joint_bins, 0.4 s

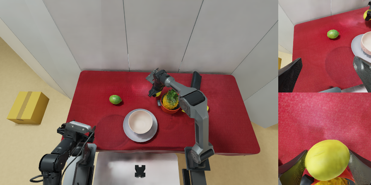R joints 30 125 -92 -9 53 -15, 412 -108 72, 17 -1 -99, 73 -67 13, 75. L joints 3 0 -27 -9 68 15, 100 271 256, 80 -12 -58, -22 -97 -10, 100. Camera -118 -4 962, 50 2 -87, 3 -100 0

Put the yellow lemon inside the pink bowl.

137 109 141 131 133 134 86 128 128 128 128 128 128 255
